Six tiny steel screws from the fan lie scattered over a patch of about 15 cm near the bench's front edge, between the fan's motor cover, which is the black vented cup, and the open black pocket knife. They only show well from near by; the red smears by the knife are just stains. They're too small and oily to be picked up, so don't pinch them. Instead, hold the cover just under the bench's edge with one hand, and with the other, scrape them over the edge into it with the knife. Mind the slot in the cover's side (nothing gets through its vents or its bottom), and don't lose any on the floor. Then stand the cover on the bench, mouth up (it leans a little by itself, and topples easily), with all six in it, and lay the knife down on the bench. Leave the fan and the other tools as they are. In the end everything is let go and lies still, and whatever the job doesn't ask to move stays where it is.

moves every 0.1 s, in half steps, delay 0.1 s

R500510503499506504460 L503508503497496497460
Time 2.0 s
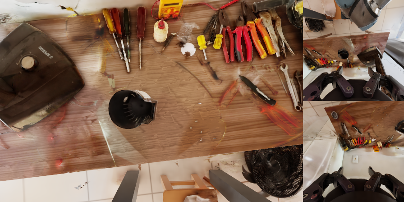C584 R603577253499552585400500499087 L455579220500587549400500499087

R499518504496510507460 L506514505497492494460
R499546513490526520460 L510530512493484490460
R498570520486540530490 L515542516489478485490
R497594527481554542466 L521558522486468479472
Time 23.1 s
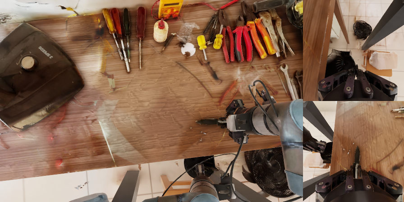C584 R565680251477597499497500600023 L549701203520598502512500401005

R513520482500516500490
R505524486500508500490
R501522487
R498518485
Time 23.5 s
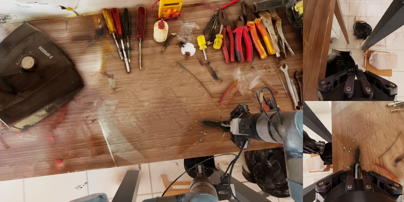C584 R567682249477597501503500600023 L549701203520598502512500401005

R495512479
R493506475
R492504468
R491502462
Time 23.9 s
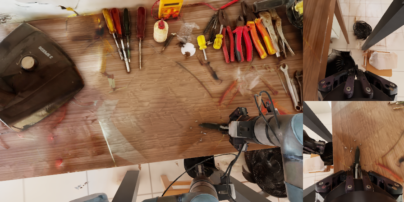C584 R566683246477597500503500600023 L549701203520598502512500401005

R490500458
R488500457500500497490
R487500455
R487500455500496497490
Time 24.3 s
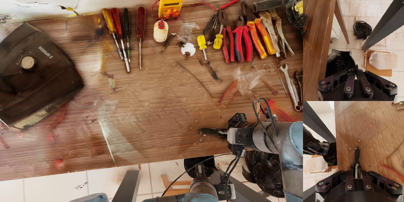C584 R565684242477597500503500600023 L549701203520598502512500401005

R487500458501490499490
R487500461501482499490
R489500465500478500490
R489500465500474500490
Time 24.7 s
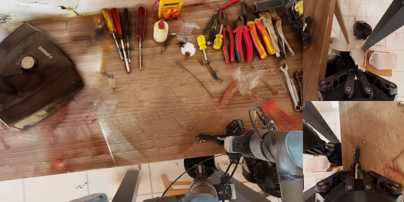C584 R563684237478597500499500600023 L549701203520598502512500401005

R491500465499472499490
R491500465499472499490
R493500466499470499490
R493500466501470499490
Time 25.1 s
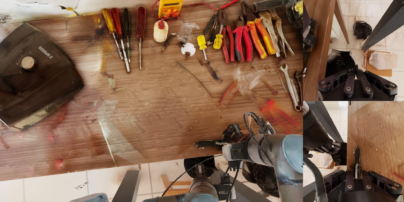C584 R562684233478598497487500599023 L549701203520598502512500401005

R496500466501472499490
R496500466501472499490
R498500463500478500490
R501500463500482500490
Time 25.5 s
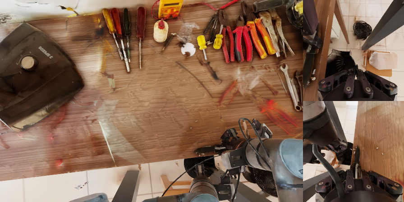C584 R562684229479598495476500597023 L549701203520598502512500401005

R503500462500490500490
R504500460
R503496467
R503494473
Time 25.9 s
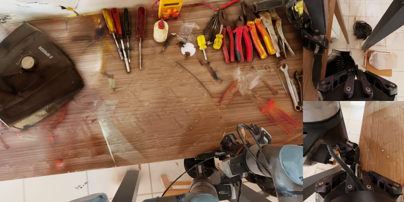C584 R562684225480598494472500596023 L549701203520598502512500401005

R500480494
R496468513500498500490
R484466567499494499490
R471468617500490500490
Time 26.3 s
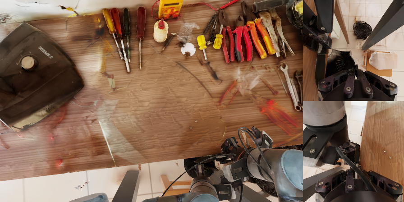C584 R562681226480598494471500596023 L549701203520598502512500401005

R459480660500486500490
R450490688500486500490
R450498690500486500490
R450502685500486500490
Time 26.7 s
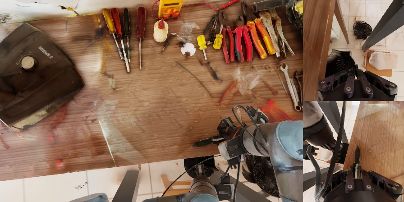C584 R557679244480598493466500594023 L549701203520598502512500401005

R460504650500488500490
R468504617500490500490
R479504576500494500490
R488502546
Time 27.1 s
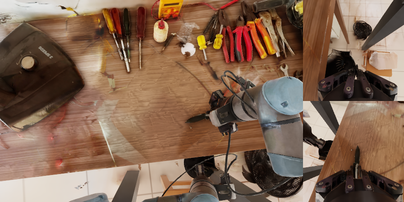C584 R552679262480598492461500592023 L549701203520598502512500401005

R494502524
R496500513
R497500506
hold
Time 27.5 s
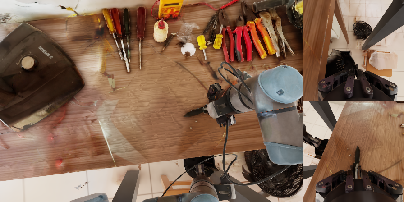C584 R552680264481598492461500592023 L549701203520598502512500401005

hold
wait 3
R500508497
R501516496
R501522493
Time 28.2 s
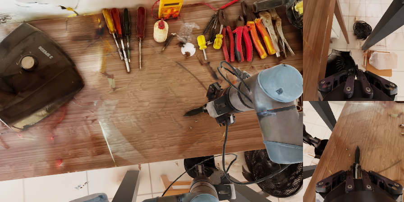C584 R552680265481598492461500592023 L549701203520598502512500401005

R501526490
R502522486
R502518483499502499490
R505512477
